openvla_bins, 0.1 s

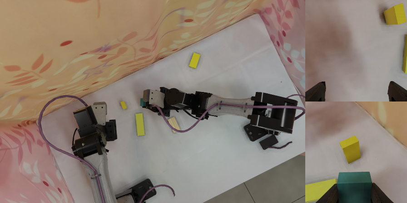R -24 5 1137, -84 2 54, 8 -98 16, 28. L -178 90 1073, 0 -14 99, 100 -7 -1, 60. Camera 1227, 0 -6 -100

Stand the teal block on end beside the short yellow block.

125 129 128 129 118 122 35 128 128 128 128 128 128 172
